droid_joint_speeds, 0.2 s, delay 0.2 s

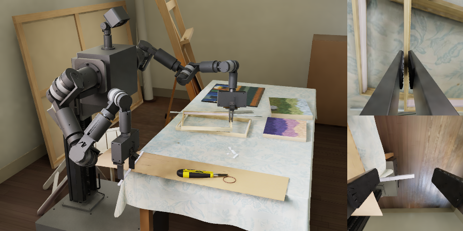R joints 134 -67 62 115 57 -136 -125, 287 -415 65, -2 1 -100, -2 -100 -1, 86. L joints -151 -89 123 -46 -34 97 50, 557 334 60, 2 -10 -99, -96 -28 1, 5. Camera 951 -1677 823, -32 88 -34, 94 34 0

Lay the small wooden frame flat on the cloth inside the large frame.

[0.00, 0.00, 0.00, 0.00, 0.00, 0.00, 0.00, 0.00, -0.03, 0.03, -0.14, 0.14, 0.00, -0.06, 0.50, 1.00]
